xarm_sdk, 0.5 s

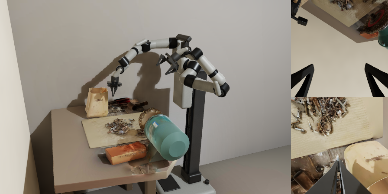R 540 -16 188, 17 9 -98, 96 -25 15, 4. L 279 255 419, 79 -1 -61, -32 84 -44, 89. Camera 918 1698 806, -32 -88 -34, -94 34 0
right.set_servo_cartesian([539.9, -15.8, 187.8, 171.4, -7.4, 76.7])
right.set_gripper_position(37)
left.set_servo_cartesian([279.3, 254.8, 419.1, -144.5, 41.3, -133.7])
left.set_gripper_position(844)

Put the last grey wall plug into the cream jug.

right.set_servo_cartesian([584.5, -86.4, 236.7, 168.1, -3.8, 96.1])
right.set_gripper_position(0)
left.set_servo_cartesian([279.3, 254.8, 419.2, -144.5, 41.4, -133.7])
